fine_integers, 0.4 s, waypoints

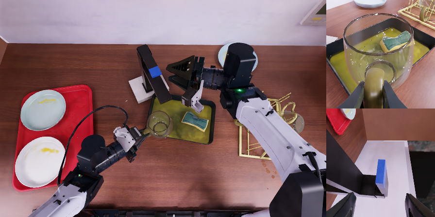R 431 -20 266, 22 97 -14, 5 13 99, 47. L 281 66 124, 59 -72 -35, -77 -63 0, 17. Camera 149 -1 707, 36 1 -93, 2 -100 0
43069,-1992,26602,2752,22555,19651,4650,28071,6602,12402,20323,-9621,14052,1724

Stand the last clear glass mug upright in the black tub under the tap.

43721,1877,26094,3048,22532,19443,4587,32423,5263,9597,20311,-9505,14115,0
